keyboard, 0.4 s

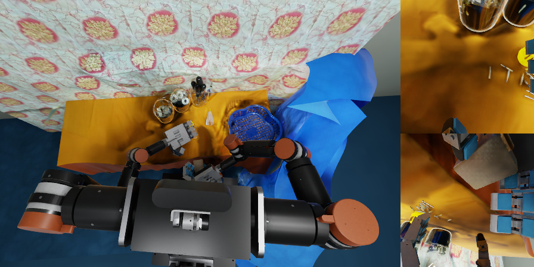R -2 1227 195, -28 55 79, 96 11 26, 41, tips -98 -59 140, -111 -128 142, -71 -124 130, -45 -140 127. L -125 1176 323, -45 89 11, 44 11 89, 118, tips -103 42 146, -142 183 138, -112 197 138, -80 209 137. Camera 1238, 0 95 31, 100 0 0

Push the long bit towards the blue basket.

R> x2 L> f5 s3 q1
